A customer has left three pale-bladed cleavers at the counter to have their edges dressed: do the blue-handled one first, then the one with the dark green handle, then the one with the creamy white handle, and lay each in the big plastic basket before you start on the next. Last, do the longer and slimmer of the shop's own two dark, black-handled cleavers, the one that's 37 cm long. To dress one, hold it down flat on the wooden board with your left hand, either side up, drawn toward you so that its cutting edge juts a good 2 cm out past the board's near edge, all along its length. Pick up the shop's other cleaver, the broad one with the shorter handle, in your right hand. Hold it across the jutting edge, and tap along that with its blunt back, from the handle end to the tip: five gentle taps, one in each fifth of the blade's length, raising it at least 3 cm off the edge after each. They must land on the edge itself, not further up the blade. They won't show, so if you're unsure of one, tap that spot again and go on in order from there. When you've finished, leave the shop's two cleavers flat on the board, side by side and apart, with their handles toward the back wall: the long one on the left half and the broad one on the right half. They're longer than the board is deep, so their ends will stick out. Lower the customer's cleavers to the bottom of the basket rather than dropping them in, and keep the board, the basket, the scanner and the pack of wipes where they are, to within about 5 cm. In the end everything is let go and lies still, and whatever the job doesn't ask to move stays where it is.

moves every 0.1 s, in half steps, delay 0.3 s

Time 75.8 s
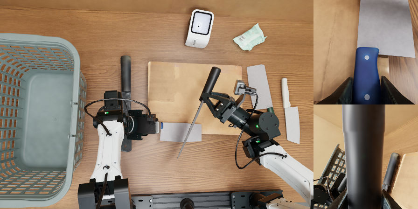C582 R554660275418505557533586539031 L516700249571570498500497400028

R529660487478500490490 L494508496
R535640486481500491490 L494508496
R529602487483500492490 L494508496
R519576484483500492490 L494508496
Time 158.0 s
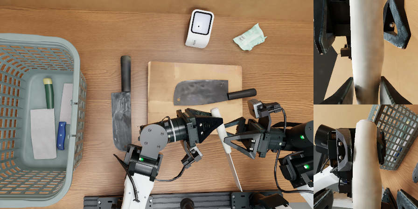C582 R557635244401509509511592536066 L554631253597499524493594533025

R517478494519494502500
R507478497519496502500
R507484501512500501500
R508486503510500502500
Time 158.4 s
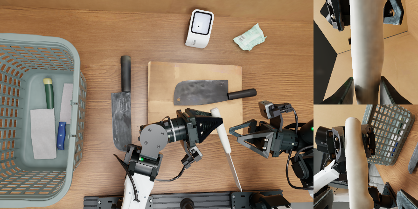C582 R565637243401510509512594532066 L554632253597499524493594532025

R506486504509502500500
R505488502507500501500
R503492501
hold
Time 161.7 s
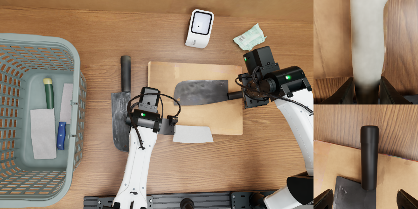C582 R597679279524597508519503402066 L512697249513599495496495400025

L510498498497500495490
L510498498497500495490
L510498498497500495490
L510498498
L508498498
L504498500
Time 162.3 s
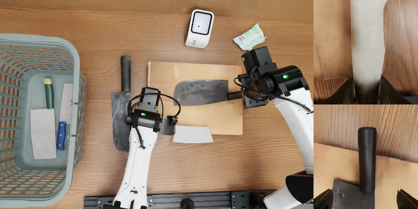C582 R597680279525597507518502402066 L512698248513599494496494400025

hold
hold
hold
hold
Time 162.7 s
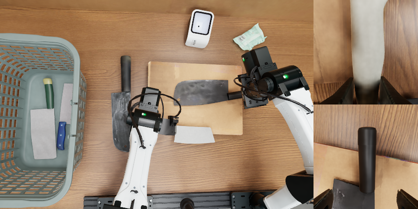C582 R597680279525597507518502402066 L513698248515599493496494400025

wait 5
R497522499493500499500
R497544499488500497500
R496562500483500497500
R496568500481500498500
R495558503484500499500
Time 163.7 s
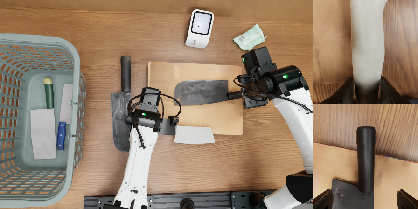C582 R597681279525597505518501402066 L513698248515599493496494400025

R495548504488502497500
R494540507490502498500
R492534512493500499500
R492528512496500500500
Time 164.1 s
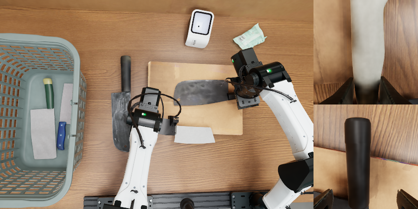C582 R597692277527596494518489402066 L513698248515599493496494400025

R492526512496502500500
R494514511
R495506513
R497500512
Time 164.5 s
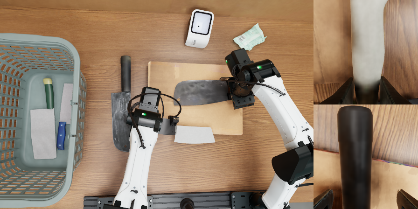C582 R597698277528595487518482403066 L513698248515599493496494400025

R497500512
R496500511
R496500511
R498500510
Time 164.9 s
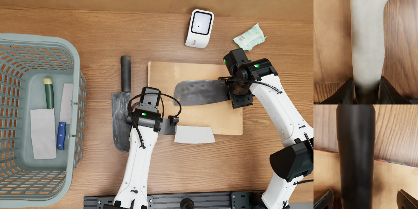C582 R597699277529595486518480404066 L513698248515599494496494400025

R498502505
R499502503
hold
hold
hold
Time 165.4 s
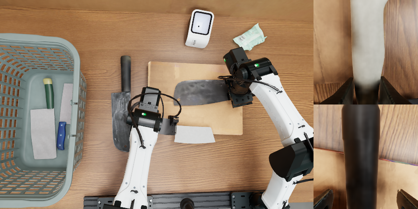C582 R596699278528595487518481403066 L513698248515599494496494400025

R496504502500500500460
R494506501500498500460
R493506499500498500460
R495504498500498500469
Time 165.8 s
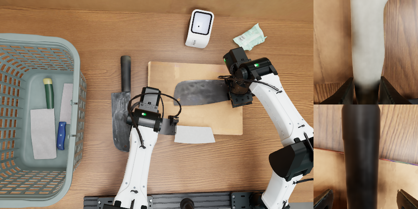C582 R596699278528595487517481403056 L513698248515599494496494400025

R495504498500498500470
R494504496500498500470
R494504496
R496504495
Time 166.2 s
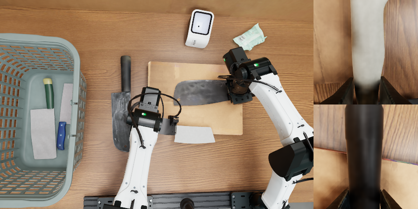C582 R596699278528595487517482403031 L513698248515599494496494400025

R496504495
R496504495
R496504495
R497504495
R497504495
R497504495
R497504495
R497504495
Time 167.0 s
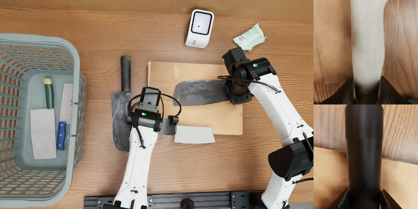C582 R596699278529595488518482403031 L513698248515599494496494400025

R497504495
R497506495498500501514
R495508494498500501510
R495508494498500501508
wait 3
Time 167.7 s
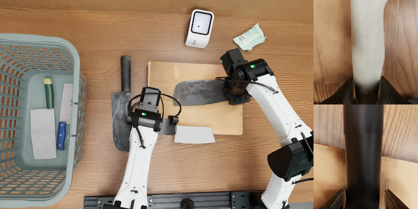C582 R595700278530595488519482403040 L513698248515599494496494400025

R502500499497502503460
R502500499499502503460
R504500500499502503470
R504498500498502501470
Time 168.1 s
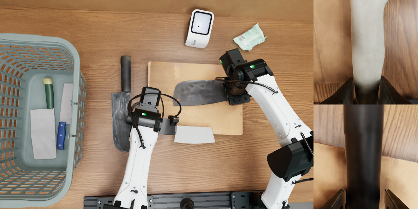C582 R595700278530595488519482403035 L513698248515599494496494400025

R506498499498502501470
R503500503
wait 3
R498466501
R499432503
R501402513508502503490
R503380536523502502490
R508394578541498521490
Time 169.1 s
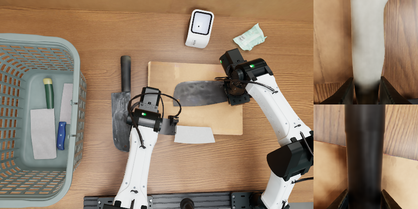C582 R594700276529594483518478404031 L513698248515599494496494400025

R511412609554492541490
R515432623562482553490
R515428614563472555490
R508420589561466551490
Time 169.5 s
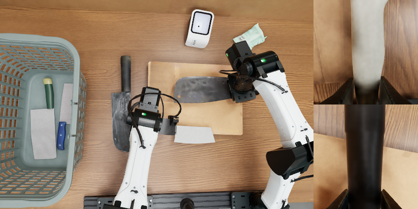C582 R593691281521597488518484403031 L513698248515599494496494400025

R498418580564464552490
R490414564566462551490
R486410551566462551490
R478394528566460553490
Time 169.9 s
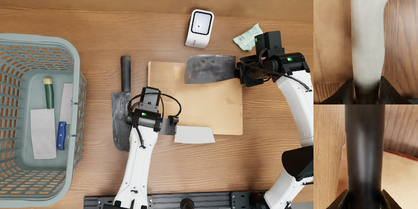C582 R597693301493598518524519405031 L513698248515599494496494400025

R467380515567456555490
R453358493569452554490
R440342479574450554490
R423334457575446551490
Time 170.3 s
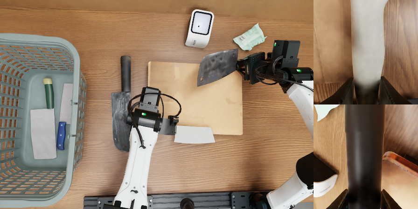C582 R598695308465585540527550418031 L513698248515599494496494400025

R410332440576442549490
R393340417573440539490
R384346402571440533490
R378352389573444524490
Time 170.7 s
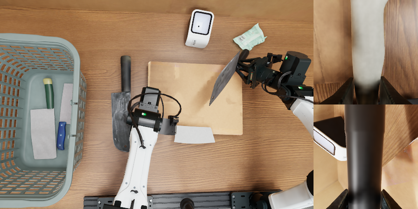C582 R591686306438558552525578443031 L513698248515599494496494400025

R375352382576446517490
R397362387585456507490
R418370399594468498490
R448394425592482495490
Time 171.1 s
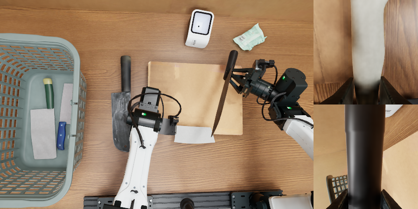C582 R576674293418530549522595478031 L513698248515599494496494400025

R466414445589492492490
R485432472564500495490
R494440487543504498490
R499434498531506501490
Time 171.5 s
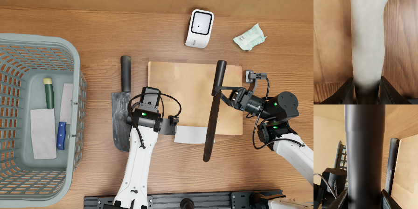C582 R562663278410511541522595523031 L513698248515599494496494400025

R501432502528506503490
R500434500523506502490
R500434500523504502490
R499440498521504503490
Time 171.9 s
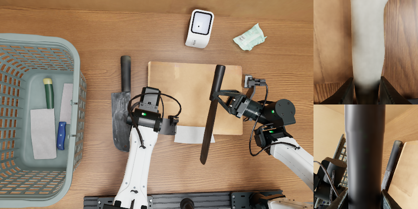C582 R561664275409509541524590535031 L513698248515599494496494400025

R498458501514502502490
R498478501507502501490
R500492504
R502494504
